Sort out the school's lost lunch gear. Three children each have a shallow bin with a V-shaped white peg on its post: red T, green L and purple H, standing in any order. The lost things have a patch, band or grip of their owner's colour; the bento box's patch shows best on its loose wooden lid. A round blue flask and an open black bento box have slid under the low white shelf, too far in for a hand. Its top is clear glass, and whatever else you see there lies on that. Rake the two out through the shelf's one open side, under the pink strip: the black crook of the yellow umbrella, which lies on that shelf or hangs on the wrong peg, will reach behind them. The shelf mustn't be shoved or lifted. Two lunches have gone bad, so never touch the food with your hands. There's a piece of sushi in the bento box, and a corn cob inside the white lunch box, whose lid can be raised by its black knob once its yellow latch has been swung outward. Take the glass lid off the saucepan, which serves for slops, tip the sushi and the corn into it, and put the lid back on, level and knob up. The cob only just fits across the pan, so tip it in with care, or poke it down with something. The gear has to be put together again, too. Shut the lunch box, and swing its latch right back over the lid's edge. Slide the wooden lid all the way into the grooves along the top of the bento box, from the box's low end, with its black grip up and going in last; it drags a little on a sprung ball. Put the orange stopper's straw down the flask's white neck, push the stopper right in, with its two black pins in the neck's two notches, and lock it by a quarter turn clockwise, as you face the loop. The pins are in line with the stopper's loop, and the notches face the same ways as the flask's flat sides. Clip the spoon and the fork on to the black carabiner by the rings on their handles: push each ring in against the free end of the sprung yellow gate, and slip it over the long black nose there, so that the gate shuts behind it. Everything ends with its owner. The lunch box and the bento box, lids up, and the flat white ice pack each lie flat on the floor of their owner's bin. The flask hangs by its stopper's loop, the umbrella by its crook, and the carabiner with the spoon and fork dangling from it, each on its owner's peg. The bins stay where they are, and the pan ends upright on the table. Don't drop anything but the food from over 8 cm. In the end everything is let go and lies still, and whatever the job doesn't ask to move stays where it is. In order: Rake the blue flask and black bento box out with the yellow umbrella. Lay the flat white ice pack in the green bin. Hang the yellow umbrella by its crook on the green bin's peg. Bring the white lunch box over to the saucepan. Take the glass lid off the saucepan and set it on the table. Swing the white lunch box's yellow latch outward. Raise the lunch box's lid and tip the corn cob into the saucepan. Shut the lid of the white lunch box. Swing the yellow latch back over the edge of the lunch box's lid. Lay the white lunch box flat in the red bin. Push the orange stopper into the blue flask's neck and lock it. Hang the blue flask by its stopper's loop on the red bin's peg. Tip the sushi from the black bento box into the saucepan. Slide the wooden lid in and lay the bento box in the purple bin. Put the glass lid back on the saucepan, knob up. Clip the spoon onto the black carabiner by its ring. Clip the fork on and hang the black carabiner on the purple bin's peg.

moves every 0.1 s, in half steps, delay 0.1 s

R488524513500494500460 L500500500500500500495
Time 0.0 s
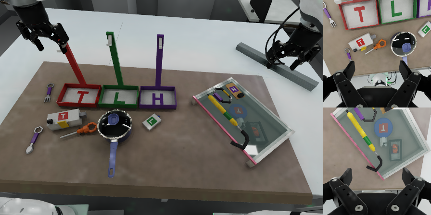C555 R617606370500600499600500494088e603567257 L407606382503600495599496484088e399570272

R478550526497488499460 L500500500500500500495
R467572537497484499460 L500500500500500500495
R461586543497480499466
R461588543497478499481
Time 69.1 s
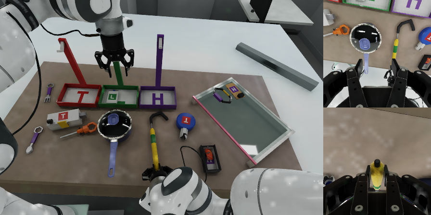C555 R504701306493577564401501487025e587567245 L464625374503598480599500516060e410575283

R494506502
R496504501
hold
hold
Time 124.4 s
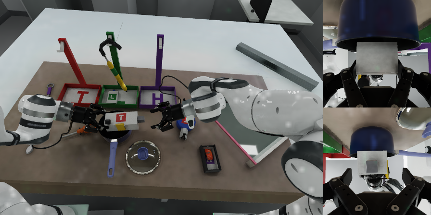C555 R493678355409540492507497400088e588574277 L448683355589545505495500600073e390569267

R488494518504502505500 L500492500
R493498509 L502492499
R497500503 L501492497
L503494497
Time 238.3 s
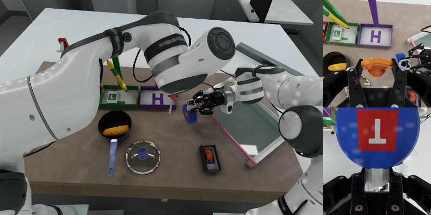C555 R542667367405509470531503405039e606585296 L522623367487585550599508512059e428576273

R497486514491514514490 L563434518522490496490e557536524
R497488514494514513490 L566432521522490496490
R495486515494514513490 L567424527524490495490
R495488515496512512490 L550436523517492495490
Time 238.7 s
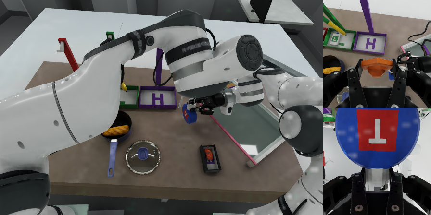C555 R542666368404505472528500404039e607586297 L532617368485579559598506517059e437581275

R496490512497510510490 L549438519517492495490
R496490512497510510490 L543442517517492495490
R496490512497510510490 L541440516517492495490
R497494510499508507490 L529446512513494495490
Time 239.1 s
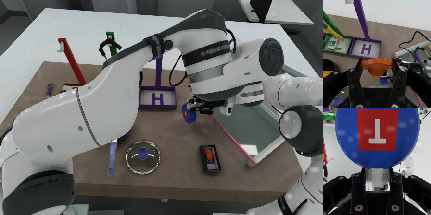C555 R542665368403503474526499403039e607586297 L540613371484574565598504520059e445587277

R498498505500504504490 L522456511511494496490
L516466513509496496490
L505474513507496497490
L497480510506496498490
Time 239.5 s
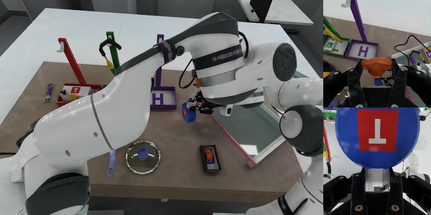C555 R542665369403500477523499403039e608586297 L545612371484572568598502521059e450592278

L493482509506496498490
L490482508506498498490
L488480507
L488482507
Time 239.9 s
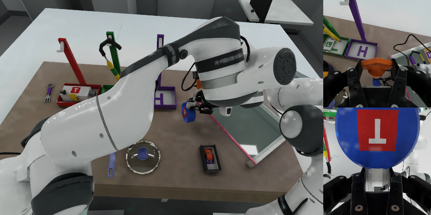C555 R542664369403500477523499403039e608586297 L546614371483572568597502522059e451593278

L488484507
L487482505
L487478505
L485474506
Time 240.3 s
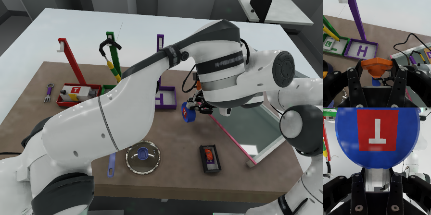C555 R542664369403500477523499403039e608586297 L547616371483571568597502523059e452593278

L485470506
L485470506
L485470506
L484472502
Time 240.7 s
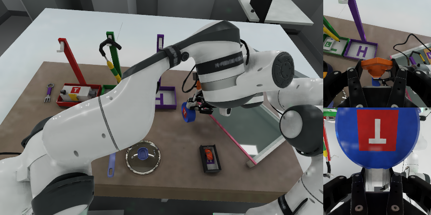C555 R542664369403500477523500403039e608586297 L547615372483571568597501523059e451593278

L485478500
L488486496
L494496496
L499502496
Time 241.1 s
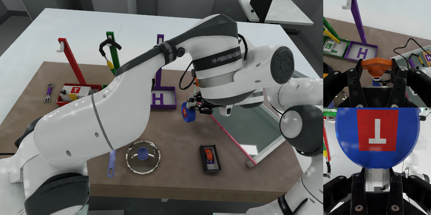C555 R542664369403500477523500403039e608586297 L545612372484570569597500523059e450591278

L502506499
L503506501
L503502501
hold
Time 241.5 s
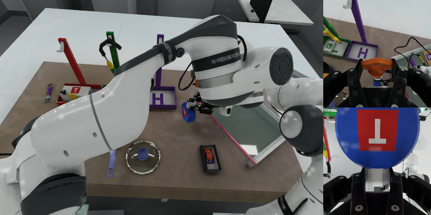C555 R542665369403500477523500403039e608586297 L544612372484570569597501522059e449591277

L503498501
L503498501
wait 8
L505506507
L508514510
L508528510
L509540512499498498490
L506550510
L503556507
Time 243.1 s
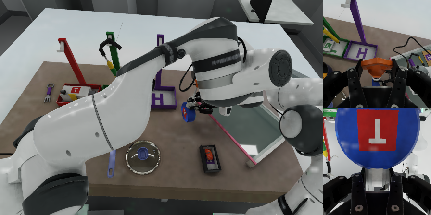C555 R541665369403500477523500403039e608586297 L546614373484570570597500523059e449591277

L498560505
L495562504
L493572503
L491580504
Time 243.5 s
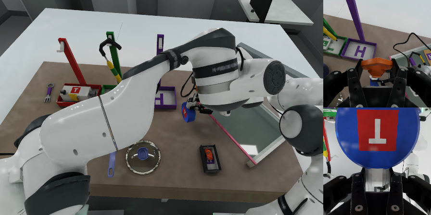C555 R541665369403500477523500403039e608586297 L547621373484570569597499523059e450591278

L487584501
L485586500
L484574498
L484564498
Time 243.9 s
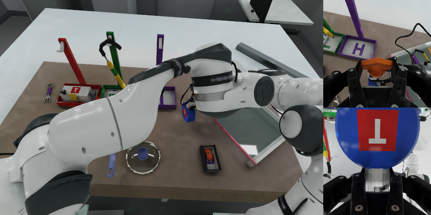C555 R542665370403500477523500403039e608586297 L548633374483570570597500524059e449591278

L483554496
L483548496
L483546496
L485546495
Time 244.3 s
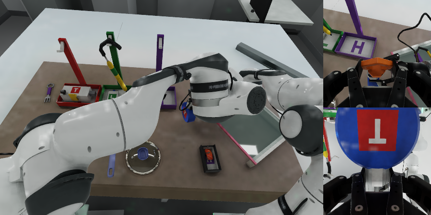C555 R542665370403500477523499403039e608586297 L548640374483570570597500524059e449591278

R499492498 L485542495
R499488498 L485546495
R499484498 L485550495
R499484496 L485554495
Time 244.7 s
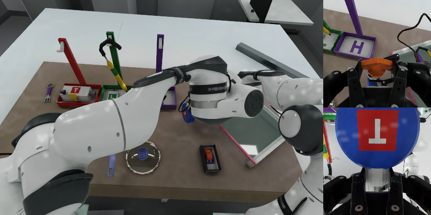C555 R542667370403501477523499403039e608587298 L547642374484569571597499523059e449591278

R499484496 L484556493
R499484496 L484562493494500500490
R499484496 L484568493494500502490
R498484494 L484572493493500503490
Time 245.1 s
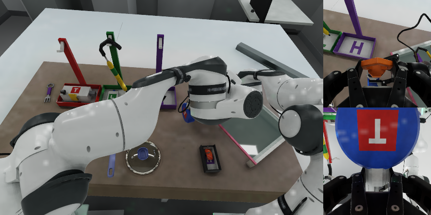C555 R542667370403501477523499403039e608587298 L547641374484568571597499523059e448590278

R498484494 L484574493492498501490
R498484494 L484576493492498501490
R498484494 L484576493492498501490
R498484494 L486576493492498501490
R498484494 L486576491492498501490
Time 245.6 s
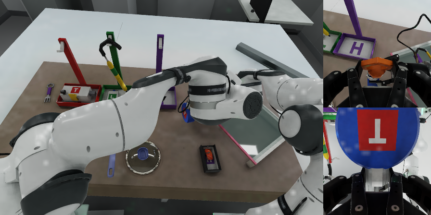C555 R542667370403501477523499403039e608587298 L547641374484568572597499523059e448590278

R499486496 L486578491490498502490
R499486496 L486578491490498502490
R499488496 L486580491490498502490
R499490496 L486580491490498502490
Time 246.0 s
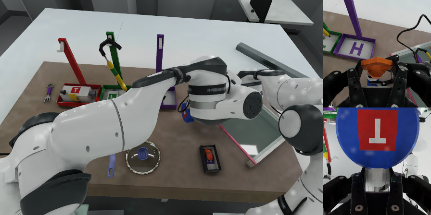C555 R542666370403501476524499403039e608587297 L547641375484567572597499523059e448590278

R499490496 L486582491490498502490
R499490496 L487582490490498502490
R499490496 L494542496496500500490
R499490496 L500500500500500500490
R499492498 L497494497498500501490
L495496493494500500490
R499516503 L494500491490500502490
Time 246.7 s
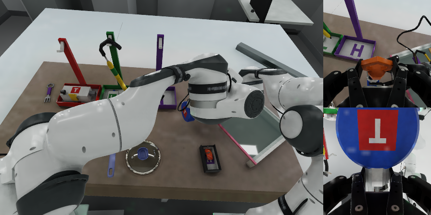C555 R542662369403499475525501403039e607586296 L547637374484567573597498523059e447589277

R500528506497506497490 L493504492488500503490
R500536506494506496490 L493506492486500503490
R500538506494506496490 L493506492486502503490
R502536510496506495490 L495506493488502503490
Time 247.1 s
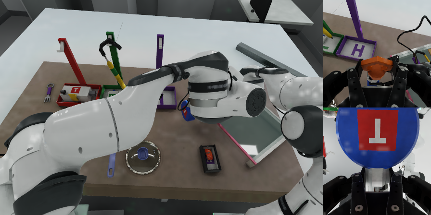C555 R541660368403498474526502403039e607585296 L546635374484567573597498524059e447589277

R503532514497506497490 L495506493488502503490
R503524514499506496490 L495508493488502503490
R503514514 L493508494488502503490
R502506510 L493508494489502504490
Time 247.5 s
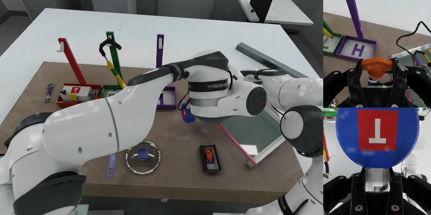C555 R541664368403500476524499403039e607585296 L546635374484568572597498523059e447589277

R501498508 L494506496491500504490
R500496506 L498504494494500502490
R502496506 L502504495
R501496504 L505504496
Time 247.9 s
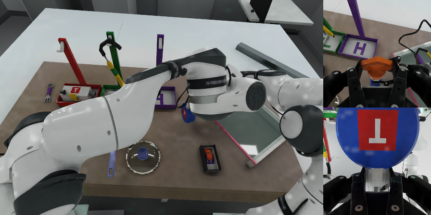C555 R541665369403500477523499403039e607586297 L545635373483570570597500523059e447589277

R501496504 L503504497
R501496504 L504504499
R501496504 L503504501
L501504502
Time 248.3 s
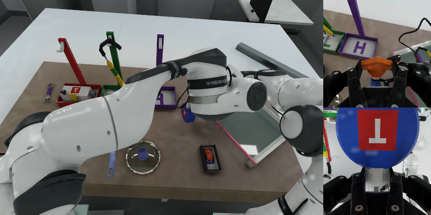C555 R541665369403500477523499403039e607586297 L545636373484570569597500523059e447589277

hold
hold
hold
hold
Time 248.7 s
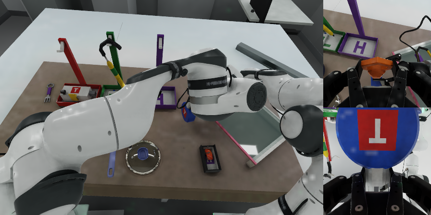C555 R542664370403500477523500403039e607586297 L545636373483570569597501523059e447589278

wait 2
L501502502
L501508502
L501512502
L501516502
L501518502
L501518502
L499518503
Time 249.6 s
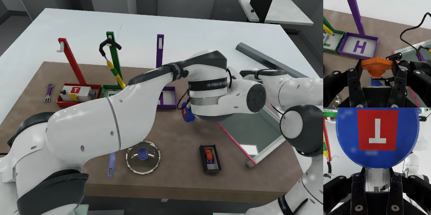C555 R542664370403500477523500403039e607586297 L546638373483571569597502523059e448590278

L499518503
L499518503
L501520502
L500524500
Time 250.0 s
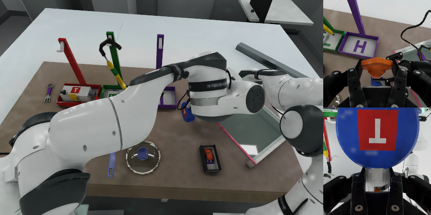C555 R542664370403500477523500403039e607586297 L545640373482571568597502523059e448590278

L500524500
L499526498
L499528498
L499534496
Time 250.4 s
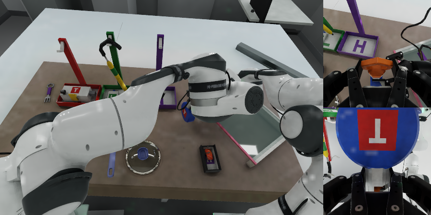C555 R542664370403500477523500403039e607586297 L546642374482571568597503523059e448591279

L499538496502500495490
L499532496502500495490
L499528496504500494490
L499524496504500494490
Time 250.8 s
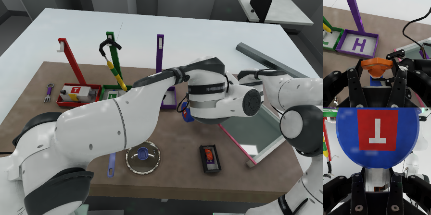C555 R542664370403500477523500403039e608586297 L546646374482571568597503523059e449591279

L499522496504500494490
L499524496504500494490
L499528496504500494490
L499530496505502496490
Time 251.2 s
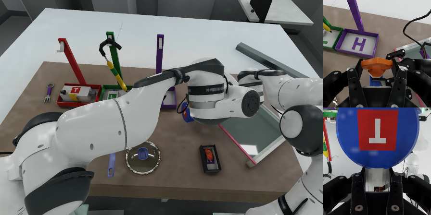C555 R542665370403500477523499403039e608586297 L546647374482571568597503523059e449591279

R499498498 L499530496505502496490
R499496498 L497528497505502496490
R497494499 L497528497505502496490
R497494499 L497528497505500496490
R497494499 L497528497505500496490
R497494499 L497528497505500496490
R497494499 L497528497
R497494499 L497528497
R497494499 L497528497
R497494499 L499526496505510496490
R497494499 L499524496505520496490
R499496496 L498524494503528497490
